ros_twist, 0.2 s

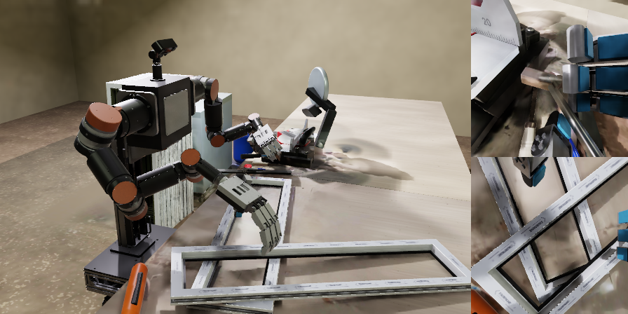R 593 -498 168, -29 8 -95, -65 72 25, 141, tips -101 -33 150, -163 -199 128, -134 -218 125, -104 -235 124. L 436 419 68, 42 42 -80, 82 -56 14, 0, tips -97 76 128, -85 92 118, -48 86 86, -24 102 78. Camera 990 -1678 863, -32 88 -34, 94 34 0

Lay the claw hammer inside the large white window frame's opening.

right_twist: {linear: {x: 0.000, y: 0.000, z: 0.000}, angular: {x: 0.00, y: 0.00, z: 0.00}}
right_gripper: {position: 0.142}
right_thumb: {thumb_x: 0.000, thumb_y: 0.000, thumb_z: 0.000}
right_index: {index_x: 0.000, index_y: 0.000, index_z: 0.000}
right_middle: {middle_x: 0.000, middle_y: 0.000, middle_z: 0.000}
right_ring: {ring_x: 0.000, ring_y: 0.000, ring_z: 0.000}
left_twist: {linear: {x: 0.017, y: -0.098, z: 0.008}, angular: {x: -0.03, y: 0.05, z: -0.07}}
left_gripper: {position: 0.000}
left_thumb: {thumb_x: 0.000, thumb_y: 0.000, thumb_z: 0.000}
left_index: {index_x: 0.000, index_y: 0.000, index_z: 0.000}
left_middle: {middle_x: 0.000, middle_y: 0.000, middle_z: 0.000}
left_ring: {ring_x: 0.000, ring_y: 0.000, ring_z: 0.000}
